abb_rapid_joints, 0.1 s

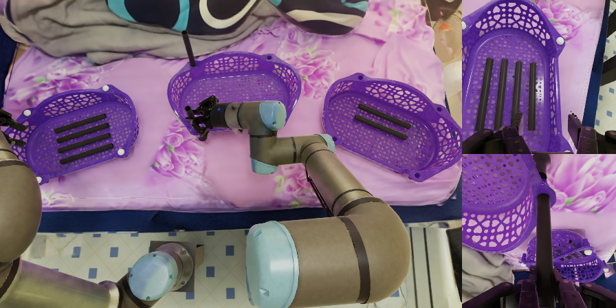R joints 95 -77 127 -170 -39 -54, 475 162 209, 22 81 -55, -97 26 0, 21. L joints 134 -61 69 -77 -107 -65, 389 681 239, -5 -45 -89, -92 -33 22, 57. Camera 121 1 1034, 27 3 -96, 2 -100 -3
T_ROB_R: MoveAbsJ [95.5,-77.1,127.5,-169.6,-38.6,-54.5], vmax, fine, tool0;
T_ROB_R: g_MoveTo 20.6;
T_ROB_L: MoveAbsJ [133.9,-61.2,68.8,-77.0,-106.9,-65.0], vmax, fine, tool0;
T_ROB_L: g_MoveTo 56.6;

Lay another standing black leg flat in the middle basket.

T_ROB_R: MoveAbsJ [95.6,-77.8,127.3,-168.6,-38.8,-54.5], vmax, fine, tool0;
T_ROB_R: g_MoveTo 0.4;
T_ROB_L: g_MoveTo 56.2;
